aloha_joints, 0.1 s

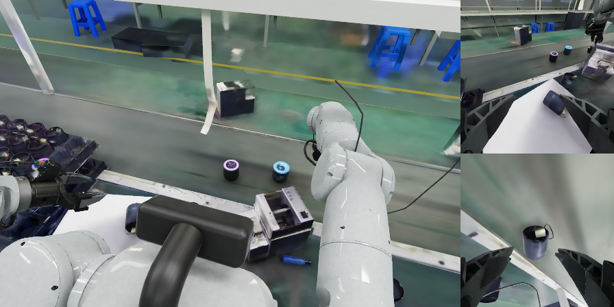R joints 10 -91 -79 -30 71 43 73, 565 -256 90, -7 -37 -93, 84 -52 14, 78. L joints 139 -60 -166 -128 -29 46 -70, 257 403 206, 74 -33 -58, -39 -92 2, 79. Camera -87 -88 774, 70 22 -68, 31 -95 0
[2.433, -1.051, -2.905, -2.238, -0.512, 0.811, -1.220, 1.00, 0.170, -1.590, -1.385, -0.523, 1.238, 0.743, 1.269, 0.99]

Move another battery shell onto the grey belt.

[2.433, -1.051, -2.905, -2.238, -0.512, 0.811, -1.220, 1.00, 0.168, -1.582, -1.365, -0.565, 1.260, 0.780, 1.184, 1.00]
